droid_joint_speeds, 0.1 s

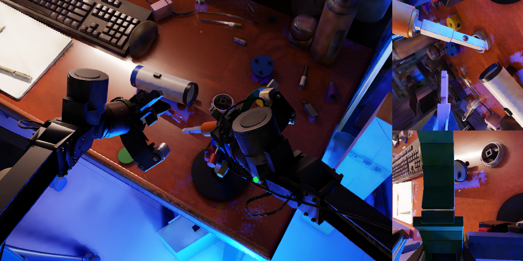R joints 41 89 75 -22 13 73, 377 -29 205, 72 35 -60, -31 -61 -73, 28. L joints -17 93 74 -17 28 133, 424 88 195, 52 -65 -55, -3 63 -77, 8. Camera 2 -4 879, 48 4 -88, 2 -100 -3

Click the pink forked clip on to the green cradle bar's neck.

[0.00, 0.00, 0.00, 0.00, 0.00, 0.00, 1.00, -0.04, 0.00, 0.02, 0.08, 0.16, 0.56, 1.00]
